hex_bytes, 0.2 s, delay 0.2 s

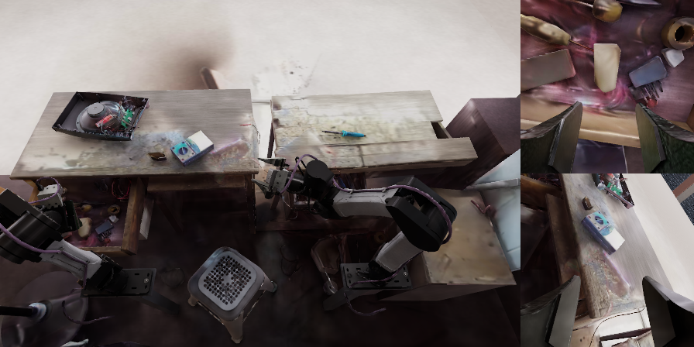R 4 721 467, -94 2 34, 25 -63 73, 65. L -649 921 365, -12 83 55, 98 0 21, 57. Camera 908, 1 85 53, 100 -1 0

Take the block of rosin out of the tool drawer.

7F47DC85883B8467C840C7F080C8007F78048035A5
